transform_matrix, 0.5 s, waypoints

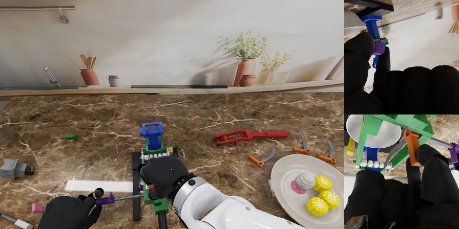R 366 51 141, -11 71 -69, -99 -14 1, 8, tips 13 -140 193, 19 -149 181, -25 -133 94, -8 -135 88, 8 -125 80. L 345 172 102, 51 -64 -57, 80 11 59, 13, tips -1 138 196, 5 154 185, -23 131 94, -13 128 84, 4 124 76. Camera 160 -10 625, 69 0 -73, 0 -100 0
right matrix: 0.091 -0.989 -0.114 0.366 -0.688 -0.145 0.711 0.051 -0.720 0.014 -0.694 0.141; gripper: 0.008; thumb: 0.013 -0.140 0.193; index: 0.019 -0.149 0.181; middle: -0.025 -0.133 0.094; ring: -0.008 -0.135 0.088; little: 0.008 -0.125 0.080
left matrix: 0.312 0.801 0.511 0.345 0.761 0.111 -0.639 0.172 -0.569 0.588 -0.575 0.102; gripper: 0.013; thumb: -0.001 0.138 0.196; index: 0.005 0.154 0.185; middle: -0.023 0.131 0.094; ring: -0.013 0.128 0.084; little: 0.004 0.124 0.076

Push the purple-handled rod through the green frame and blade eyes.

right matrix: 0.089 -0.989 -0.115 0.365 -0.687 -0.144 0.712 0.051 -0.721 0.015 -0.693 0.141; gripper: 0.000; index: 0.019 -0.150 0.181
left matrix: 0.313 0.800 0.512 0.347 0.760 0.112 -0.640 0.161 -0.569 0.589 -0.573 0.102; gripper: 0.000
